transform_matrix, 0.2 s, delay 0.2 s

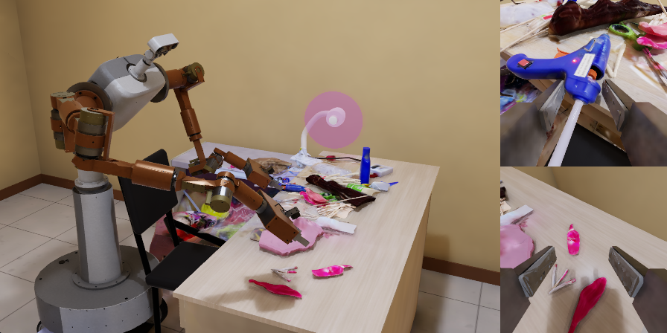R 774 -445 161, 58 45 -68, 57 -82 -6, 52. L 517 208 24, 75 38 -55, 45 -89 1, 35. Camera 1074 -1681 824, -32 88 -34, 94 34 0
right matrix: 0.580 0.571 0.580 0.774 0.351 -0.819 0.455 -0.445 0.735 -0.060 -0.676 0.161; gripper: 0.052
left matrix: 0.484 0.452 0.749 0.517 0.251 -0.892 0.376 0.208 0.838 0.006 -0.545 0.024; gripper: 0.035

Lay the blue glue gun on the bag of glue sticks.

right matrix: 0.580 0.571 0.580 0.774 0.351 -0.819 0.455 -0.446 0.735 -0.060 -0.676 0.161
left matrix: 0.468 0.508 0.723 0.517 0.280 -0.862 0.424 0.211 0.838 0.004 -0.545 0.050; gripper: 0.010
